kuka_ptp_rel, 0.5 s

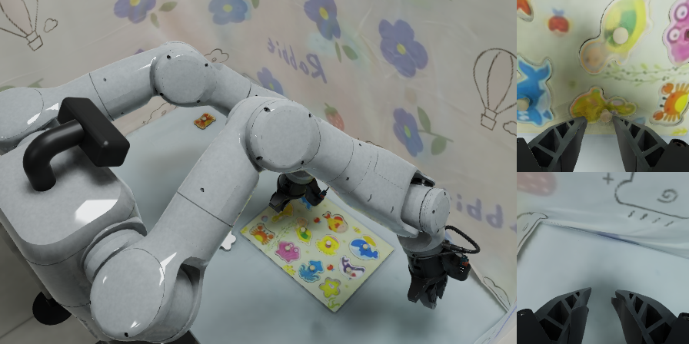R joints 27 -102 -125 -85 -99 19 -28, 476 -408 127, 9 -41 -91, -97 -24 1, 26. L joints -12 -105 61 -56 -87 48 -47, 434 0 28, -12 18 -98, -98 -20 8, 26. Camera -77 -540 1112, 39 48 -79, 77 -63 0

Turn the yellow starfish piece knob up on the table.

R: GRIP(26.4)
L: PTP_REL {A1 -10.82, A2 8.41, A3 -5.48, A4 -20.64, A5 -31.96, A6 1.78, A7 33.57}
L: GRIP(56.2)
